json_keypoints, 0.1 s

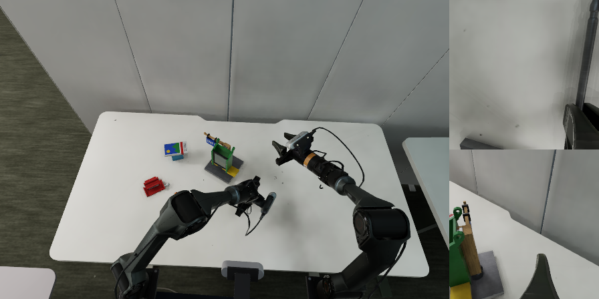R 468 -156 244, 75 59 -31, 63 -78 5, 50. L 322 -54 36, 29 -9 -95, -84 46 -29, 5. Camera -80 48 1042, 53 0 -85, 4 -100 3
{"right": {"points": [378.4, -225.8, 280.3, 446.4, -128.3, 241.8, 490.4, -182.8, 245.2]}, "left": {"points": [287.6, -43.4, 150.1, 311.3, -48.1, 31.9, 332.6, -59.7, 39.3]}}

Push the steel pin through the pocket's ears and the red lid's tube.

{"right": {"points": [378.5, -225.8, 280.3, 446.7, -128.4, 241.8, 490.4, -182.6, 245.0]}, "left": {"points": [285.0, -44.4, 161.9, 310.6, -51.6, 44.4, 327.4, -60.8, 50.4]}}
